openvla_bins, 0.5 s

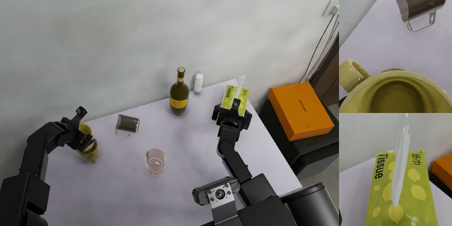R 257 -16 1283, 25 -55 80, 96 25 -14, 100. L -317 80 1163, 29 8 95, 81 51 -29, 84. Camera 1188, 2 -54 -84

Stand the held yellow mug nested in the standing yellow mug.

128 128 128 128 128 128 255 127 135 141 128 128 128 112
